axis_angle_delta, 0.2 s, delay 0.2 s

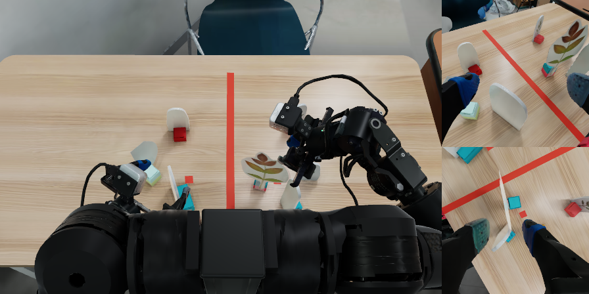R 251 -116 231, 27 44 -86, 88 -47 4, 32. L 208 114 217, 75 -58 -31, -59 -80 7, 92. Camera -105 11 940, 46 0 -89, -1 -100 0

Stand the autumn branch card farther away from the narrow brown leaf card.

right position: 0.7 2.1 0.0; rotation: -0.53 0.48 0.70 8.2; gripper: 3.2
